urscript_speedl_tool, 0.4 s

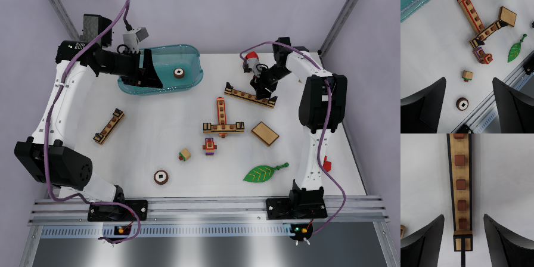R 243 814 634, -46 87 18, 35 -1 94, 51. L -151 576 488, 65 65 39, 74 -45 -50, 63. Camera 872, -1 88 48, 100 1 0

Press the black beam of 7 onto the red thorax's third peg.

speedl(in_tool([0.000, 0.000, 0.001, 0.00, -0.01, 0.00]), a=5) # right
rq_move(101) # right
speedl(in_tool([0.000, 0.000, 0.000, 0.00, 0.00, 0.00]), a=5) # left
rq_move(69) # left
